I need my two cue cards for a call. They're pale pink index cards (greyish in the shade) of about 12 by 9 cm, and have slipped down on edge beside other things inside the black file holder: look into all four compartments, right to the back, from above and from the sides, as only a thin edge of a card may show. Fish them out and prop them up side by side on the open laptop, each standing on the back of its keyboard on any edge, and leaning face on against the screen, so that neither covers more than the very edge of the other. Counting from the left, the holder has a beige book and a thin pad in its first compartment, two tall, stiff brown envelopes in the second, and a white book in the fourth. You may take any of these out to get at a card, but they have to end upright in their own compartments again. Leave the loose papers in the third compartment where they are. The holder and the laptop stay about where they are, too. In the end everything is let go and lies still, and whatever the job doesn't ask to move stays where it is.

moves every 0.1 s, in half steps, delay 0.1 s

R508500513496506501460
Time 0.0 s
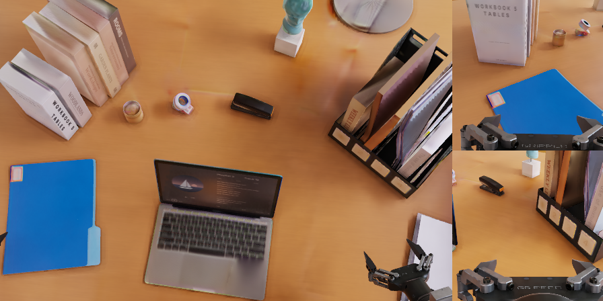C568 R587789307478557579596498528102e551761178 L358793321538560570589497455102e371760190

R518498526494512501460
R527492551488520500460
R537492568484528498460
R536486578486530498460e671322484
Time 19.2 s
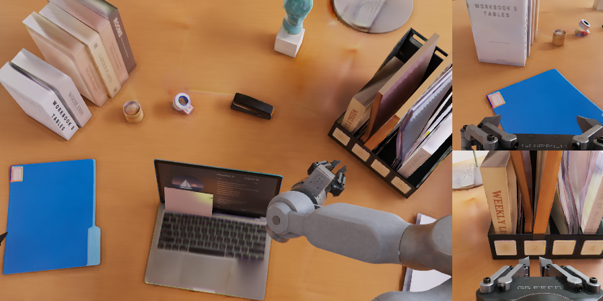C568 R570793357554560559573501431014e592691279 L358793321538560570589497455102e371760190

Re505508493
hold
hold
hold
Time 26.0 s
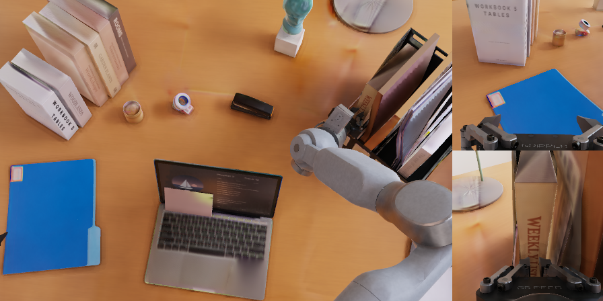C568 R586799398556557560573501432012e582697293 L358793321538560570589497455102e371760190

hold
R491494495
R485490490498498502500
R471478480495498505500
R464470470491500507500
R454466484491500509500
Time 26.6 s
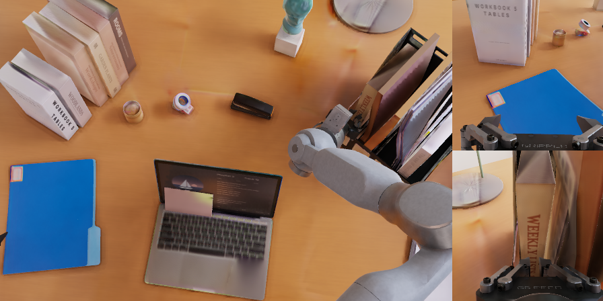C568 R583797395555560558573500432012e583695292 L358793321538560570589497455102e371760190

R455468494489500511500
R462474503489498511500
R469476508493498509500
R480486505495500507500
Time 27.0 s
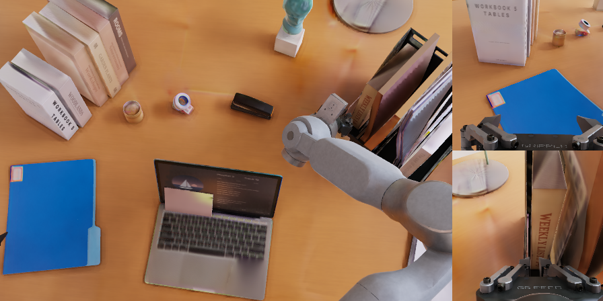C568 R575792393549569553573500432012e583691291 L358793321538560570589497455102e371760190

R488490504
R498494502
hold
hold
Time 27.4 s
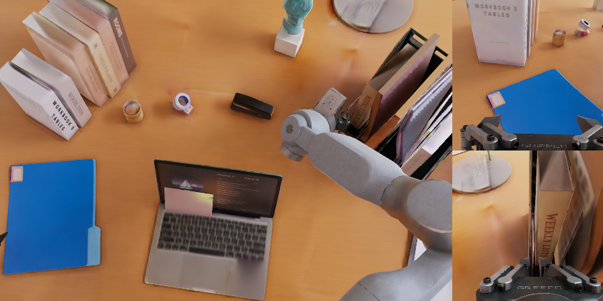C568 R573790394548571552573501432012e583690291 L358793321538560570589497455102e371760190

hold
R509510509
R518524518500502500500
R514520512
R511518511
R512518515
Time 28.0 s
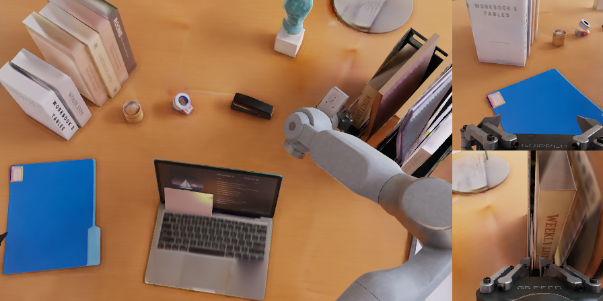C568 R575794396548571552573501431012e582692293 L358793321538560570589497455102e371760190

R516522512
R509514507
R507512505
R505512505
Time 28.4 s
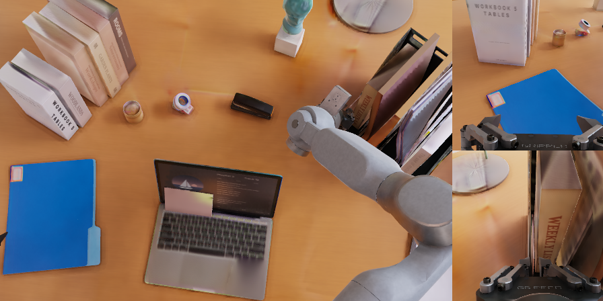C568 R578796399548571552572501431012e581694294 L358793321538560570589497455102e371760190

R507512505498502500500
R507510505
R505508507e500514502
R505510505e500516500
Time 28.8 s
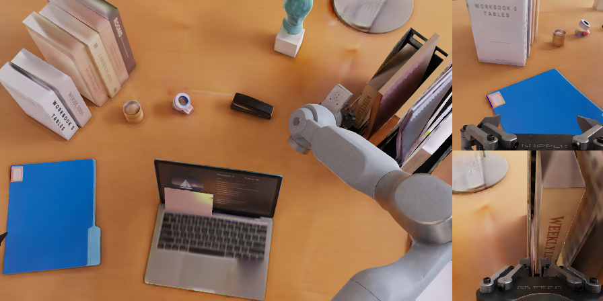C568 R579798400549571551572500431012e580695295 L358793321538560570589497455102e371760190

R506512503
R506506501
hold
R500500500500500500488
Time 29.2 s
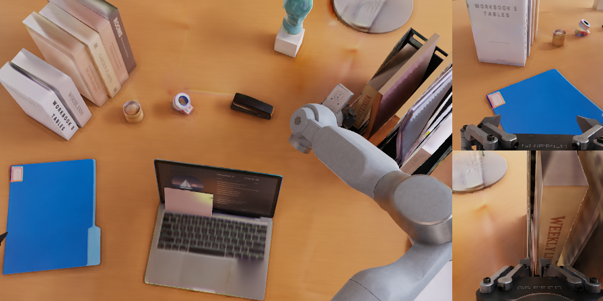C568 R580800401549571551572500430012e580697295 L358793321538560570589497455102e371760190

R500500500500500500488
R500500500500500500494
hold
hold
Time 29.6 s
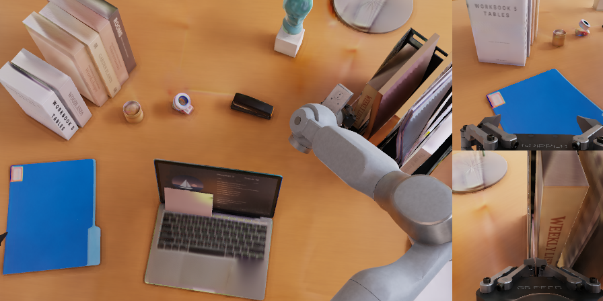C568 R580800401549571551572500430002e580696294 L358793321538560570589497455102e371760190

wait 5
R493466493
R488430487
R481408490
R478408489
R478412487
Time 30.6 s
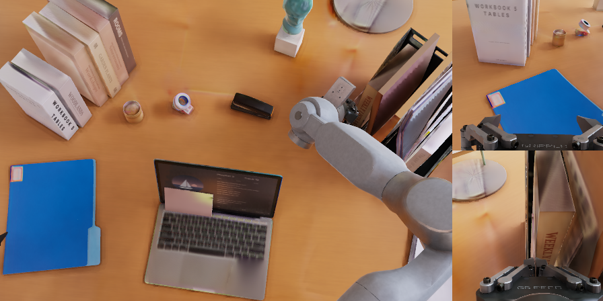C568 R578787398549571550571500430002e583690291 L358793321538560570589497455102e371760190

R480410488e518474471
R487446494e514490482
R492482499
R496502497
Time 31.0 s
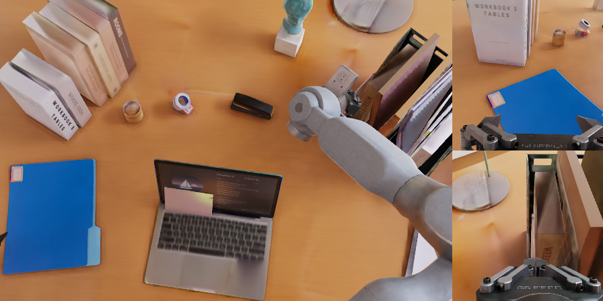C568 R576773396549571551572500430002e585685287 L358793321538560570589497455102e371760190

hold
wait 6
R486500488
R474500473502498500498
R449500448500492500498
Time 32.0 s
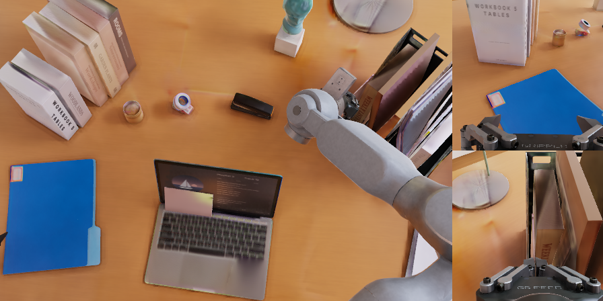C568 R574773394549571551572501430002e586685286 L358793321538560570589497455102e371760190

R434502428498488500498
R441500421500474500498
R461498418500464500498
R486500411498456500498
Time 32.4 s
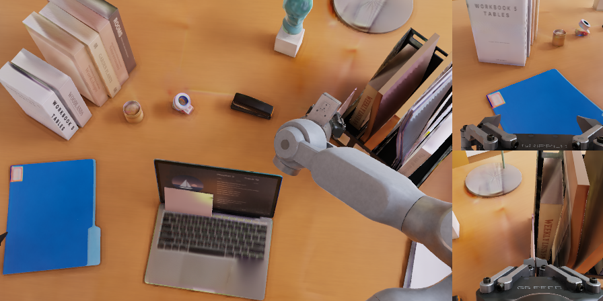C568 R564773381542570557580500440002e592684277 L358793321538560570589497455102e371760190

R491498412498448502498
R497504404498452502498
R493508402498454502498
R487514399498454502498
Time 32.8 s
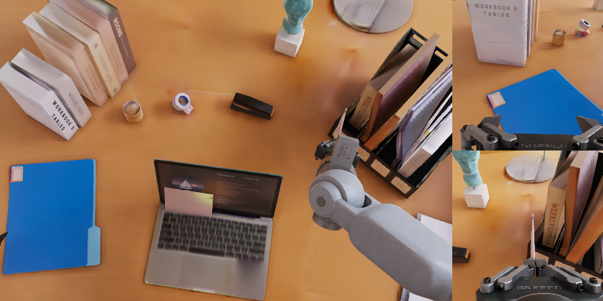C568 R562773363519570568596499474002e603691246 L358793321538560570589497455102e371760190

R489516399499458504498
R485522397499460504498
R487522397501460504498
R487524397501462504498
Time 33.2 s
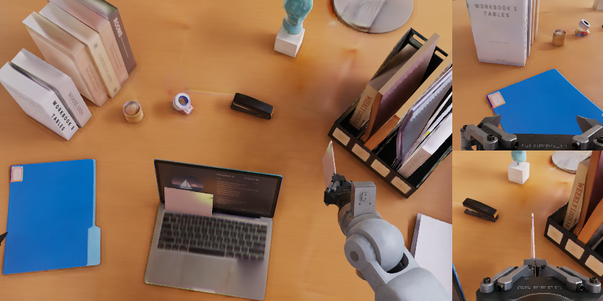C568 R558776342495571570600499508002e602710209 L358793321538560570589497455102e371760190

R489528397498464502498e444502380
R484528405498462500498e461460416
R480530412498460500498
R475532431496460501498
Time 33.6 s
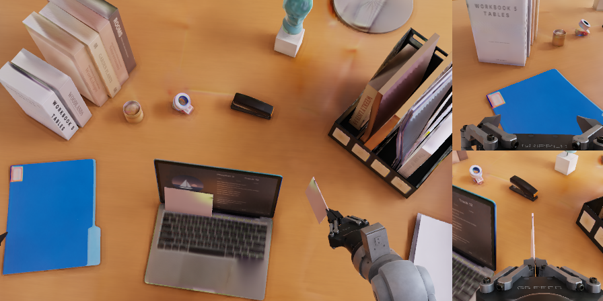C568 R553781322472570566592500539002e592713187 L358793321538560570589497455102e371760190

R471532445496460501498
R459528465498458500498
R453530478496456501498e536476556
R439528500496454501498e553480594
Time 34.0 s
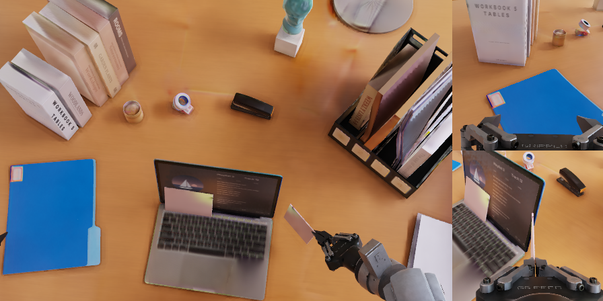C568 R544786312453571553575501566002e594708189 L358793321538560570589497455102e371760190

R433528515496452501498
R422528532496450501498
R417528547496450499498
R420524551496452499498
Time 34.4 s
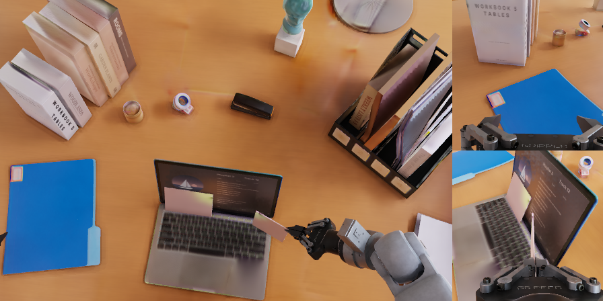C568 R528791316437571532548503588002e603703214 L358793321538560570589497455102e371760190

R428522548496456501498
R445520540498466500498
R456518532498474498498
R472512520498484498498
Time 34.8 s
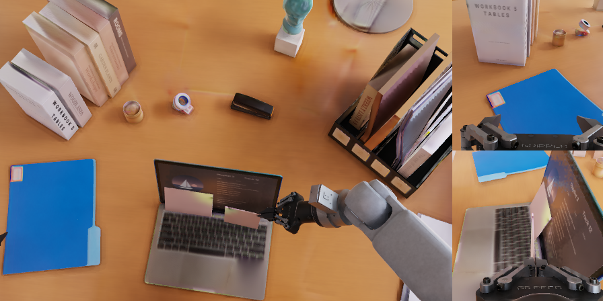C568 R514795324430571511520505598002e605700246 L358793321538560570589497455102e371760190

R482506516500490500498
R495504509
R501502504
Re499492506
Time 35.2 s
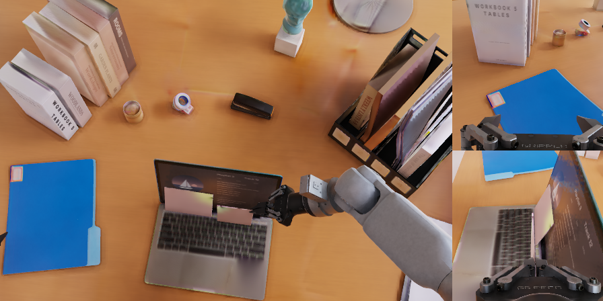C568 R510796326430571506514505599002e603699255 L358793321538560570589497455102e371760190

Re499492506
hold
hold
hold
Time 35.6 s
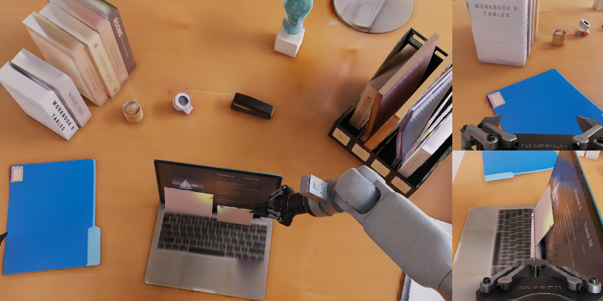C568 R510796326430571506514505599002e603699255 L358793321538560570589497455102e371760190

hold
hold
hold
R501502504
R501506508
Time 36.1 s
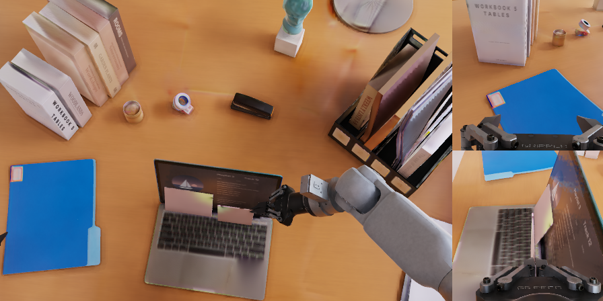C568 R511796327430571506514505599002e603698255 L358793321538560570589497455102e371760190

R501506510
R501508510
R501506508
R501508504
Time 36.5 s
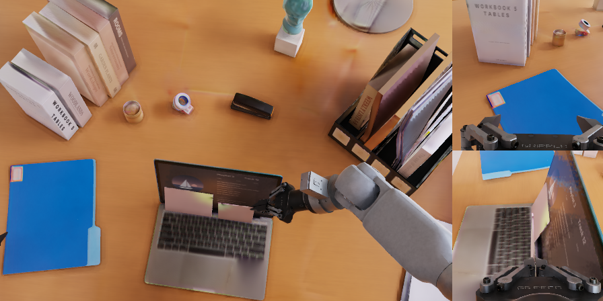C568 R511797328430571506514505599002e603699257 L358793321538560570589497455102e371760190

R500510502
R500508500
R500510500
R500512500
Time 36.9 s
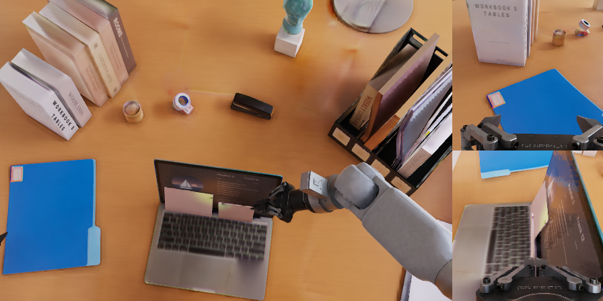C568 R511798329430571506514505599002e602699258 L358793321538560570589497455102e371760190

R500500500
R500500500
R500498500
hold
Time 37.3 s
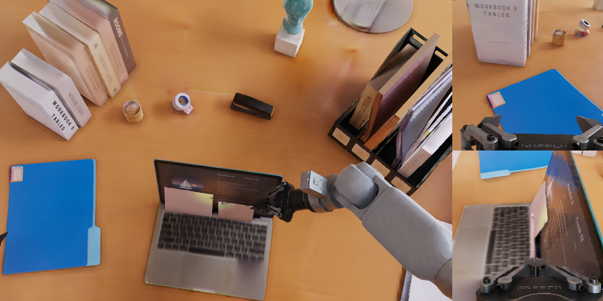C568 R511798329430571506514505599002e602699259 L358793321538560570589497455102e371760190

hold
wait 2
R500500500500500502514
R498500500500500502513
R504500512510508499510
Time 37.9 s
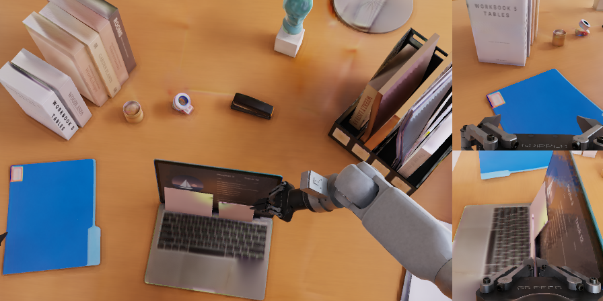C568 R511798329429571506514505599008e602699258 L358793321538560570589497455102e371760190

R505500524518516496500
R504494518516518498500
R504490514516516500500
R518478500510508501500
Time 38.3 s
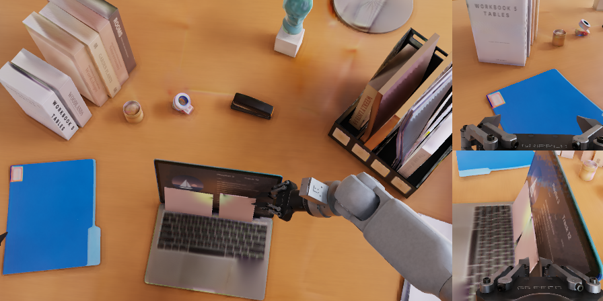C568 R513798334433571522525494597014e604699252 L358793321538560570589497455102e371760190

R528464482
R539450463
R541444442
R521464461
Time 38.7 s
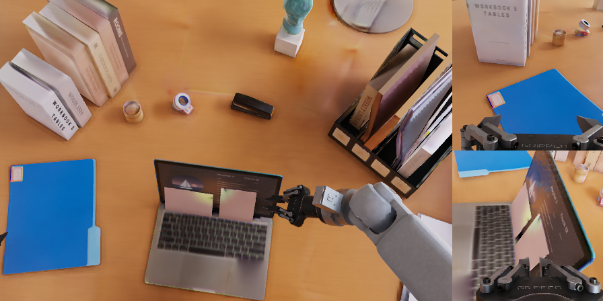C568 R520791328434571524526492596014e606700240 L358793321538560570589497455102e371760190

R503486492
R496498499
hold
hold
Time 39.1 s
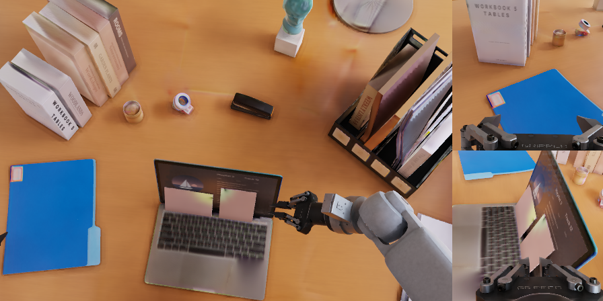C568 R521788326433570525527491596014e606701232 L358793321538560570589497455102e371760190

hold
hold
hold
hold
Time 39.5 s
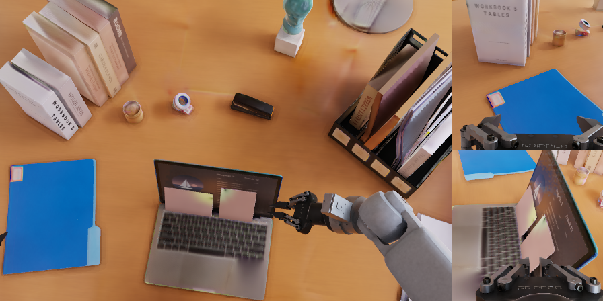C568 R521788325433570525527491596014e606701232 L358793321538560570589497455102e371760190

hold
hold
hold
hold
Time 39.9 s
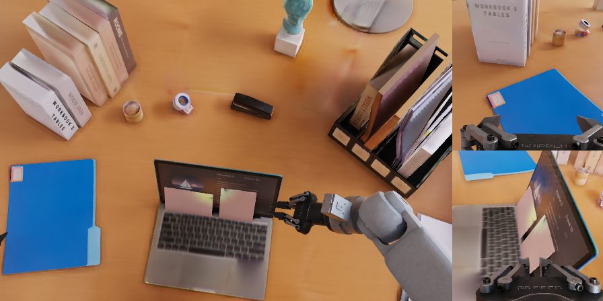C568 R521788325433570525527491596014e606701232 L358793321538560570589497455102e371760190

hold
hold
hold
hold
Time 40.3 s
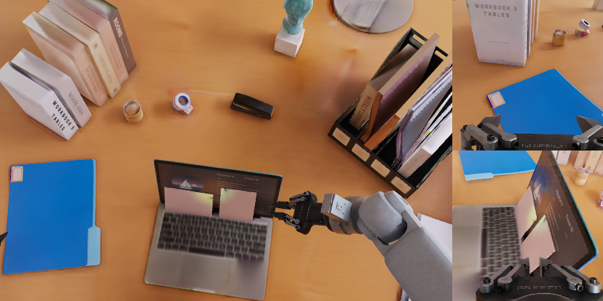C568 R521788325433570525527491596014e606701232 L358793321538560570589497455102e371760190

done
